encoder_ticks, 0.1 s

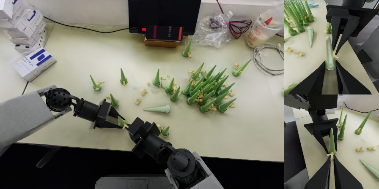R joints 23 -18 24 110 5 -16 25, 371 12 34, 56 69 -46, 78 -63 0, 8. L joints 23 45 -62 -90 18 -8 55, 393 43 15, -23 -83 -50, -96 26 0, 28. Camera 263 -30 530, 43 -1 -91, -1 -100 0
2307,1842,2318,3295,2107,1862,2328,8,2310,2564,1342,1028,2255,1961,2671,28

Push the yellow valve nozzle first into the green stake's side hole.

2309,1839,2318,3297,2108,1859,2327,0,2309,2567,1342,1024,2254,1965,2665,0
